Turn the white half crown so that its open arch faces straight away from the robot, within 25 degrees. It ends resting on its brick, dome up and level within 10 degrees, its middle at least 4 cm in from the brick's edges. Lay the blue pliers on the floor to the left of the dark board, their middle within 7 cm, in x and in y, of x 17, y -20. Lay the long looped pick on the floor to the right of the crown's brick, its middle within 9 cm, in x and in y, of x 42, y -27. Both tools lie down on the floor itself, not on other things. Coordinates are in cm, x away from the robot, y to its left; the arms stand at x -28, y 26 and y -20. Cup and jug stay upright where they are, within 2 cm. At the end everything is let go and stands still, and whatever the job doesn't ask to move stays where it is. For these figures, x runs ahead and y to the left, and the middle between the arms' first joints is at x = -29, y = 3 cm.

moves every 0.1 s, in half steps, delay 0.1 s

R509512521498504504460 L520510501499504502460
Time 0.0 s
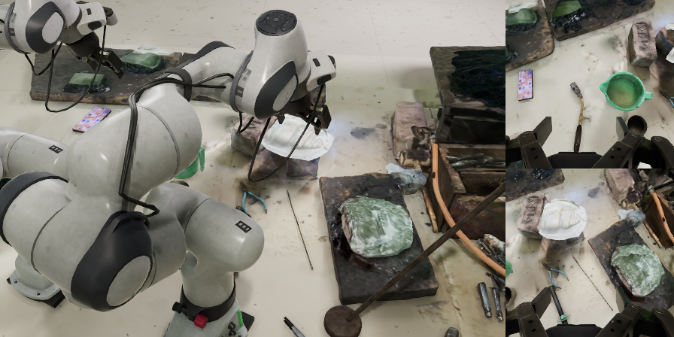C541 R528657470522589541588500452088e442609346 L400658537521589541588501452088e345608397

R520524540497506505460 L541522504498506504460
R535544575493512510460 L576540506494512506460
R546560606491518513474 L608554510494516508460
R557576639488522518490 L640568513490520510460
R565582664485526524500 L659580517489524512460
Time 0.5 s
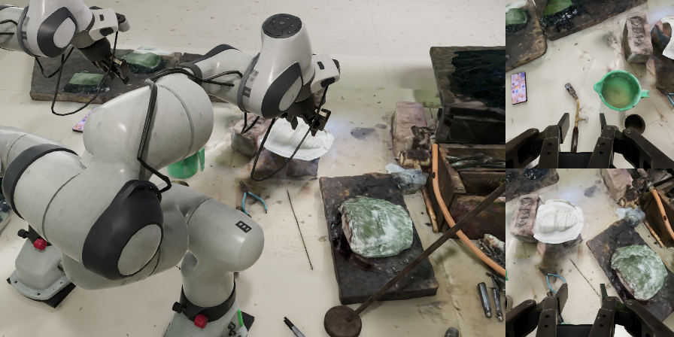C541 R532663477523589538585501448046e447601354 L409663537521590539585503447037e346604402

R574588680481528526500 L671586519485526515473
R578592689481530526500 L678586522485528515489
R581594693481532526500 L681584526483528516500
R581594693481532526500 L685584528482530513500
R582592691482534525500 L685586528482530513500
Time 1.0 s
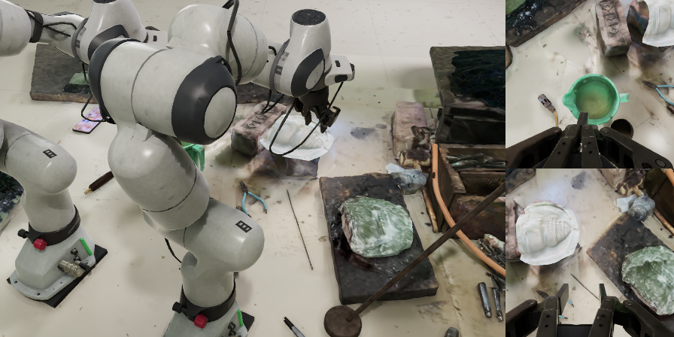C541 R544679504517595525575504434045e469582391 L437679538518594529574507433001e356588425

R581588688483536523500 L685586526482532513500
R581586684482534522500 L685586526483532511500
R580586681481534519500 L685586526484532509500
R580584678483530516500 L680584528486530506500
R580584678482528513500 L676582528487528507500
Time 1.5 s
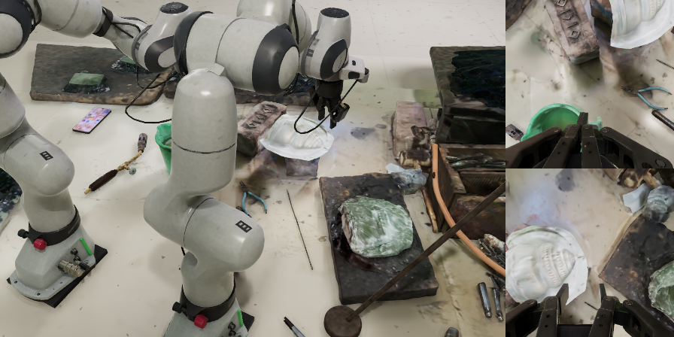C541 R557697534508599512559505420045e493590428 L468695540514598516559504420001e379582454

R575578667484524509500 L662576527490524506500
R572572654485522508500 L649568527493522505500
R566564632488518505500 L623560525495520504500
R558556612490516502500 L601554522495516504500
R544550580493512501500 L566548517497512505500
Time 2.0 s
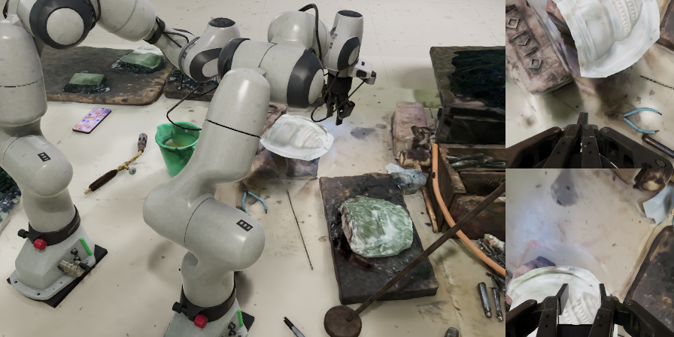C541 R567712559501600503548502413045e508613454 L494709543514599507549500413001e398589475

R528546553496510498500 L538544513500510504500
R517528532496506498500 L519528510500508504500
R509508516 L510512507503506504500
R506490510 L508498506504506502500
R505484507 L508492506504504500500
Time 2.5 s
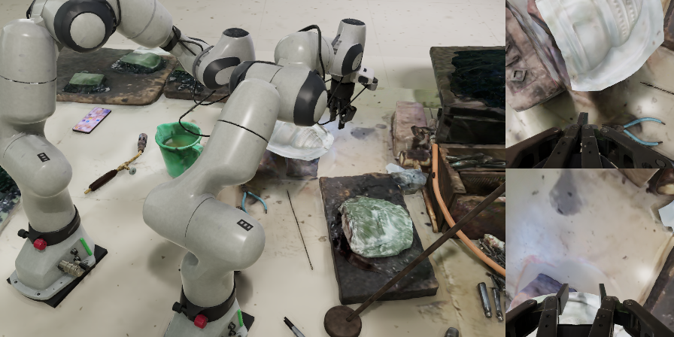C541 R571721567500600501546501411045e512629463 L500717544513599505546498411001e405594481

R504484505 L508492506
R504490505 L506492506
R503494504 L506492506
R503498504 L504496502
R503502504
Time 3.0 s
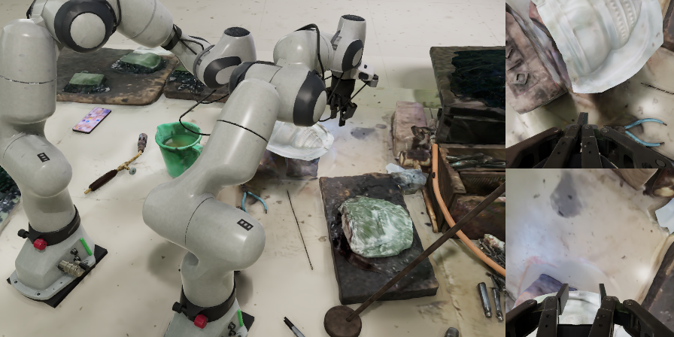C541 R572719567501600500545500411045e512629463 L501716544513599506545500411001e405594481

R504504502
R503502499
hold
hold
hold
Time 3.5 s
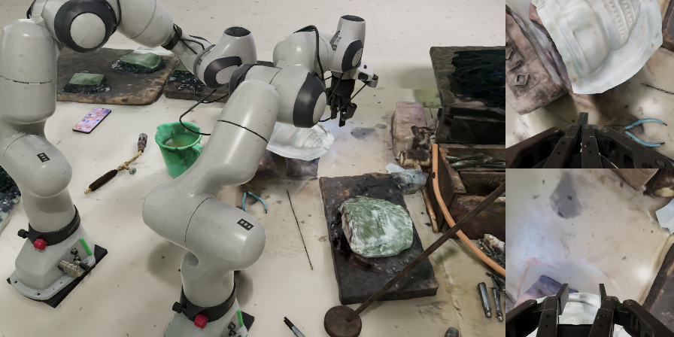C541 R572720568501600500544499410045e512631464 L501716544513599506545500411001e406594481

hold
R500512500 L499514502
R502526501 L501528503
R502550501 L501552503
R504570502 L501572503
R503576504 L501578503
R503576504 L501578503
R497556501502500501500 L506558506
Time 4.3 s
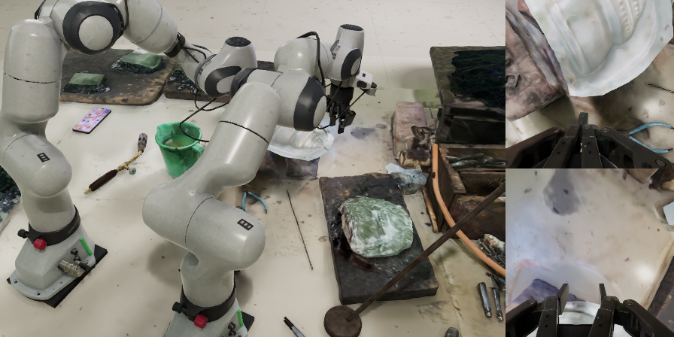C541 R572728567500600499544499410045e512634465 L501725545513599506544500410001e408597484

R492538498501500503500 L511538508
R483518493500500504500 L524518515
R473506490501500507500 L534504521
R464500487501500507500 L541500524
R455500483501500507500 L541502524
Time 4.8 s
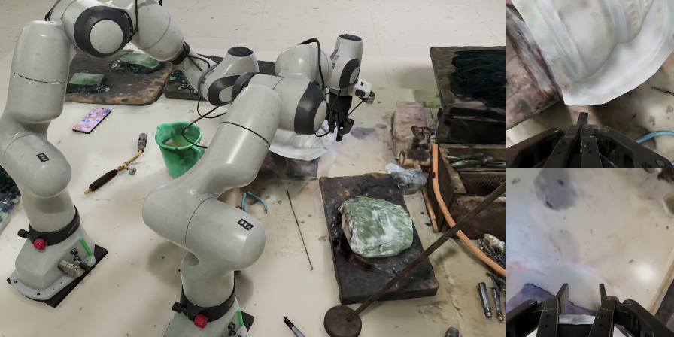C541 R571735567499600498544498410045e513637466 L504731546514599506544500410001e412600487

R454498480 L533506522
R455494478 L528508519
R458490477 L525502518
R458490477 L525496518
R458482477499500506500 L526484516
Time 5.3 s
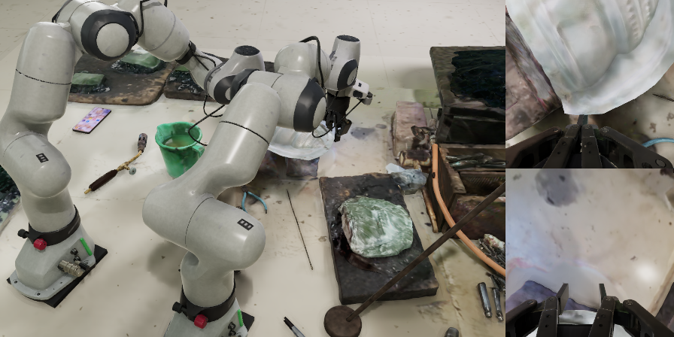C541 R569735566500600499544499410045e512634465 L506732547512599505544500410001e414603489

R459476478499500506500 L527472517
R458470480499500506500 L528464515
R458466480499498506500 L528456515
R460472474498504508500 L526456519500504496500
R459478467495512509500 L524458524497512496500
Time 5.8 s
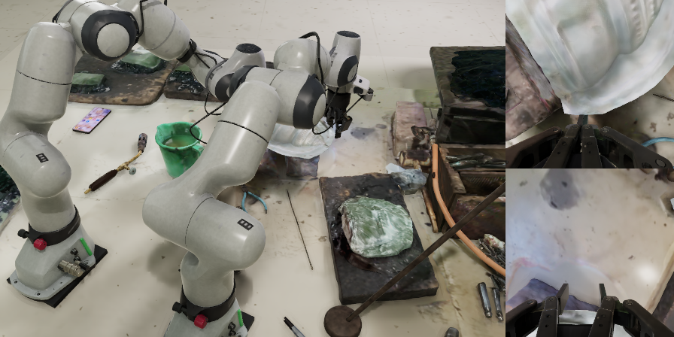C541 R570731567500600500543500410045e512632464 L506730548511599505544500410001e414603489

R461488454494524511500 L520464535494524494500
R460492447496532512500 L519470546489534494500
R461494436498544512500 L523478560488546493500
R461492432500554513500 L528486567485556494500
R461488429502562513500 L538496573488560493500
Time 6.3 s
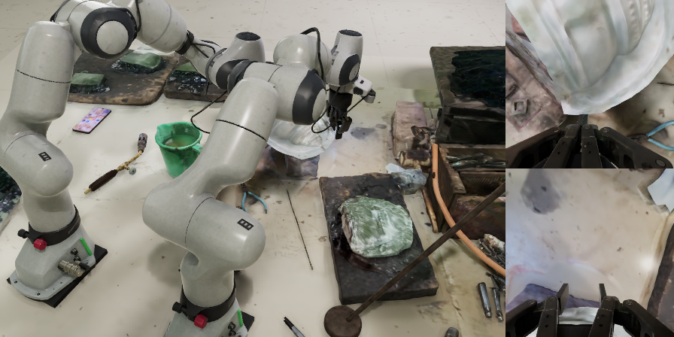C541 R570729562500600498526498404045e511628462 L505726555509600501525499403001e412604492

R459486428502564513500 L546502572489562492500
R453486430503566511500 L554506569494562490500
R446486431504566509500 L559506568498564490500
R440488434504566509500 L564504568507564488500
R433490435506566510500 L569502566511564483500
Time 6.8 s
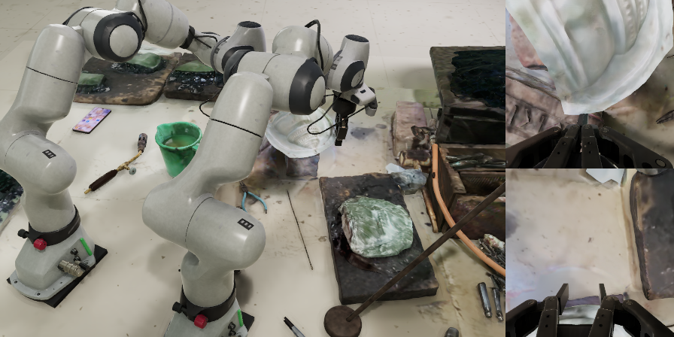C541 R571729552497600499486498401045e509619458 L507726569509599496485498401001e413613502

R425490440507566508500 L576500561514562478500
R420490442507566508500 L583498558517562473500
R415490446507566508500 L591498555519560465500
R409490449507566508500 L598500550520558458500
R405490456508566506500 L605500540520556450500
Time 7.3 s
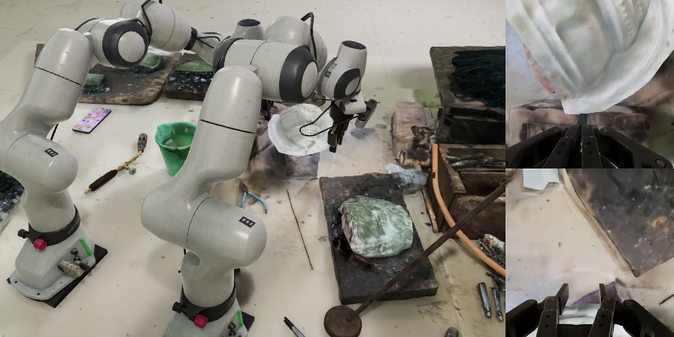C541 R567728542497600501446499416045e504610454 L515727583519598503449513415001e414621509

R402490464508566506500 L608498530518554444500
R401490472508560506500 L606498518514548444500
R404490481510552507500 L601494506507540445500
R415488489511540506500 L591492494501530451500
R425488496511532506500 L585490484497524458500
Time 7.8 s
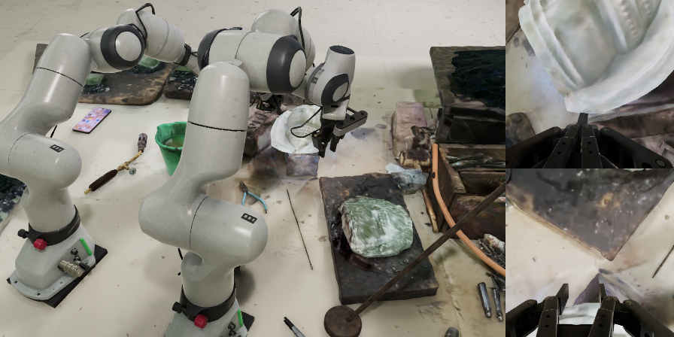C541 R559729536498600501418499442045e497603450 L526728593546588506432540438001e409630517

R437488503511520506500 L570488476494516469500
R446488508511512506500 L558486467492510477500
R453488511512506504500 L548484465491506484500
R459488512512504504500 L543484462490504488500
R459488512512502504500 L539486460490504490500
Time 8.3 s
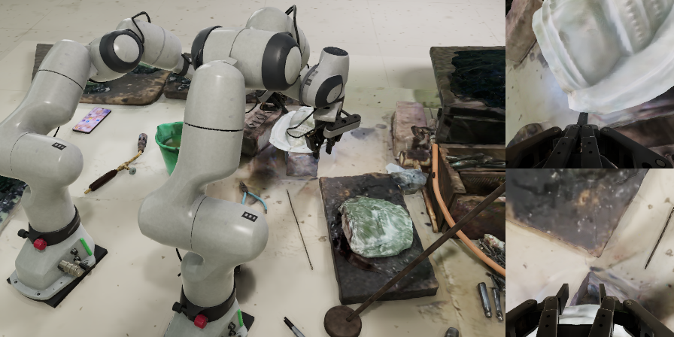C541 R555729534498600501413499451045e495601449 L531728595557582505433549444001e406637522

R458486514512502504500 L538488459490504490500
R460486515512502504500 L538488459490504490500
R460486515512502504500 L538490459490504490500
R460486515512502504500 L538490459490504490500
R460494511512502504500 L538496454490504490500
R460500506512502504500 L538504450490504490500
R460508506512502504500 L538512450490504490500
R462512507512502504500 L537518452490504493500
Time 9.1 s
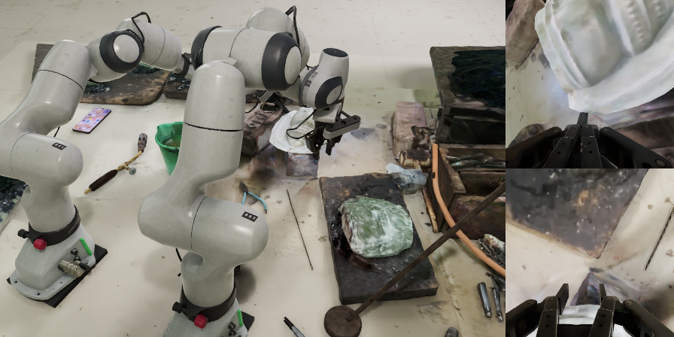C541 R555730533499600501413499451045e495601449 L532728595557582505434550444001e406638522

R465510506512500504500 L532520456490504493500
R469508506512500504500 L530518461490504493500
R470504509512500504500 L527514462490504493500
R470502509511500506500 L527514462490504493500
R470502509509498505500 L527514462490504493500
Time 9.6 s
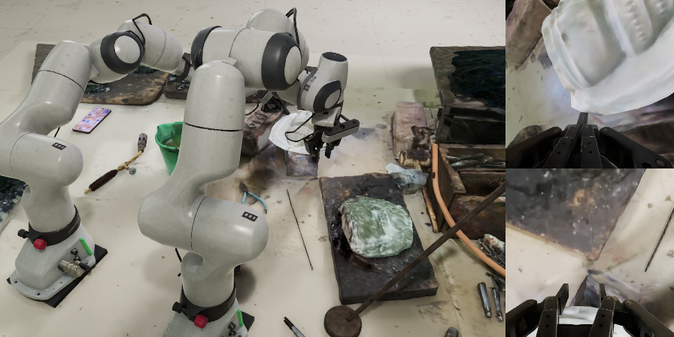C541 R554731532498600502412499453045e495601449 L532729594558581505434550444001e406638522

R470500509509498505500 L527514462490504493500
R470500509509498505500 L527514462490504493500
R470500509509498505500 L527514462490504493500
R472498510510498503500 L527514462490504493500
R475496509508498502500 L527514462489504494500
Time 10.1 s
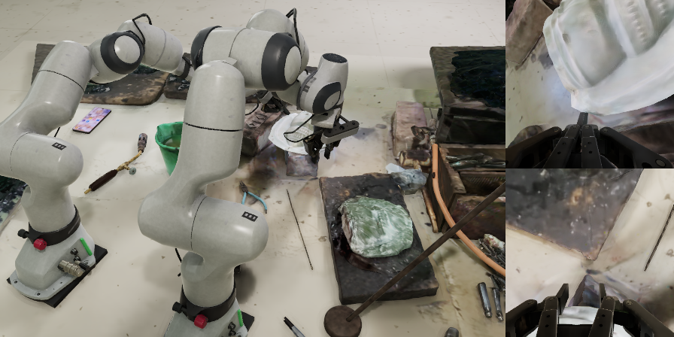C541 R554732532498600502412499453045e495601449 L532729595558581505434550444001e406638522

R475496509508496502500 L527514462489504494500
R475494509508496502500 L525514461489504494500
R476494510507496504500 L525516461489504494500
R471488512507498504500 L524506459489504494500
R468480513507498504500 L523496456489504494500
R463476510507498504500 L518490453489504494500
R459472510507498504500 L516486449489504494500
R460476508507498504500 L513488450489504494500
R460482506507498504500 L511494449489504494500
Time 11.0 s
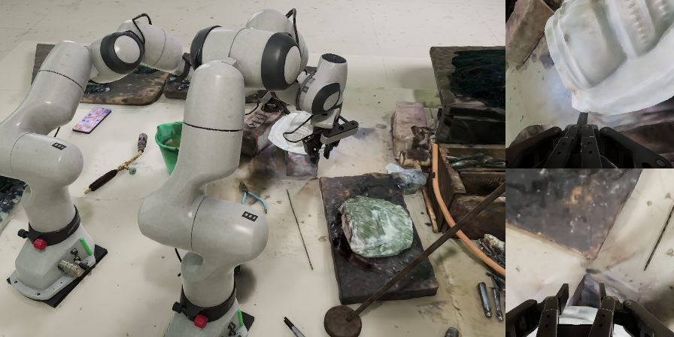C541 R553732533498600503412500453045e495601449 L533729595559581505435551444001e406638522

R466494500507498504500 L507506454490504497500
R477506492505500503500 L496518464490504497500
R484506487 L491518470491504500500
R484504487 L491518470491504500500
R486502488 L491518470491504500500
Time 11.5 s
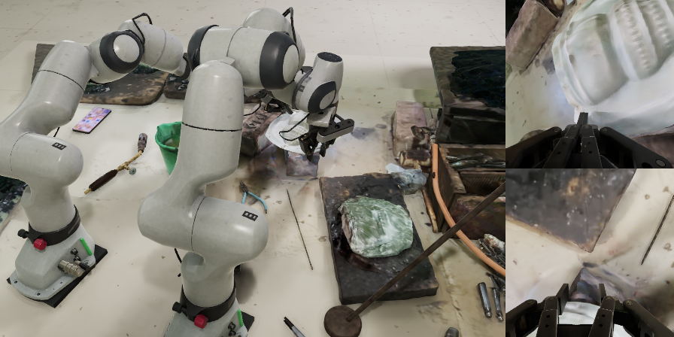C541 R551731534498600504412500452045e494601448 L535727593560580504435551444000e406638522

R486500488 L491518470491504500500
R486500488 L491518470491504500500
R488498489 L491518470491502500500
R488498489 L491518470493502501500
R488498489 L493518471493502501500
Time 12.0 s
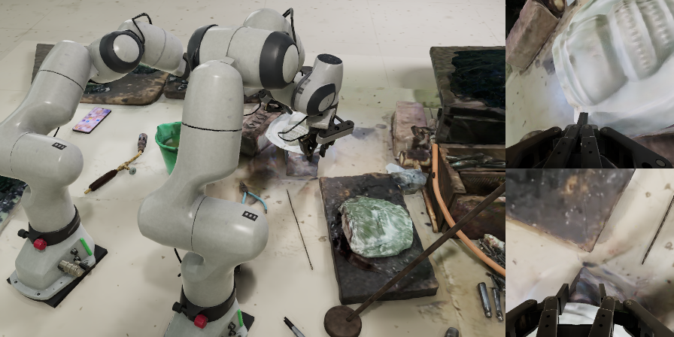C541 R550732534498600506412501452045e494600448 L535727592560580503435552444000e406638522

R488498489 L493518471493504501500
R488498489 L493518471493504501500
R489498492 L493518471493504501500
R489498492 L492518473493502501500
R489500492 L492518473493502501500
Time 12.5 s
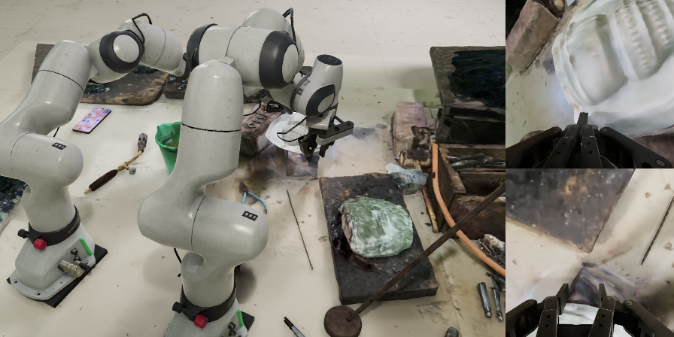C541 R550732534498600507412502452045e493600447 L535727592560580503435552444000e406638522

R490500493 L492518473493502501500
R496500498 L495512484493502501500
R504500502 L498504495493502501500
R507498495 L498496499493502501500
R512498486 L499488502493502501500
R516492479 L497476505493502501500
R519486474 L498464508
R522468476 L498448512
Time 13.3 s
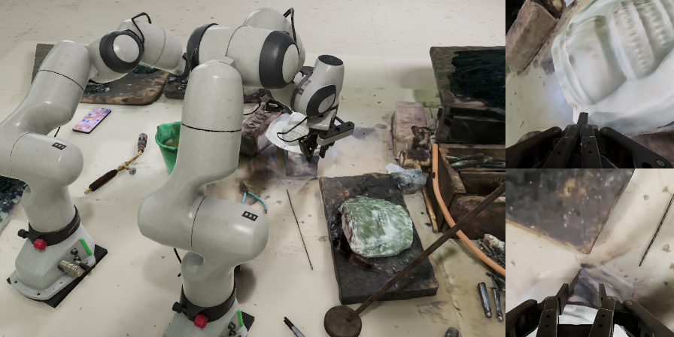C541 R550731532497600506413500452045e493599446 L534727592559580502434550443000e406638522

R526452482 L498432512
R526426489 L497410510
R527408492 L495394504
R522408480497502496500 L480382496494496499500
R521414466497504494500 L463376489493490501500
